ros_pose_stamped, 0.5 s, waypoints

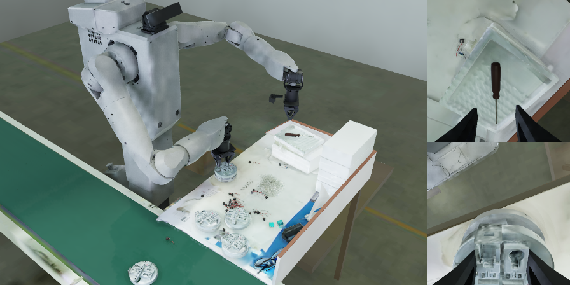R 307 169 52, 0 1 -100, 47 88 0, 46. L 492 464 231, -1 1 -100, -44 90 1, 37. Camera 1230 -1276 1348, -46 68 -56, 83 56 0
right_pose: {position: {x: 0.3068, y: 0.1694, z: 0.0521}, orientation: {x: -0.245, y: -0.970, z: -0.002, w: 0.003}}
right_gripper: {position: 0.0457}
left_pose: {position: {x: 0.4920, y: 0.4645, z: 0.2311}, orientation: {x: 0.228, y: -0.974, z: -0.004, w: 0.002}}
left_gripper: {position: 0.0371}

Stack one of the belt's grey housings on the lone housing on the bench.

right_pose: {position: {x: 0.3019, y: 0.1682, z: 0.0477}, orientation: {x: -0.242, y: -0.970, z: -0.004, w: 0.004}}
right_gripper: {position: 0.0333}
left_pose: {position: {x: 0.4919, y: 0.4644, z: 0.2307}, orientation: {x: 0.228, y: -0.974, z: -0.004, w: 0.008}}
left_gripper: {position: 0.0376}
